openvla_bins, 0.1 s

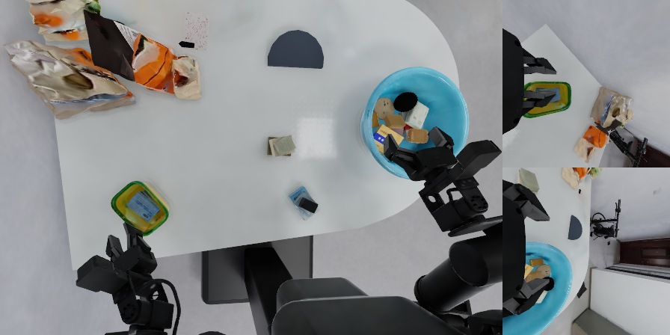R 360 -89 644, -20 -83 51, 98 -16 13, 107. L -299 156 645, -53 -54 65, 75 -66 7, 37. Camera 837, 13 3 -99

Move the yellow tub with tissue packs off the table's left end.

128 128 128 128 128 128 255 127 130 129 128 128 126 85
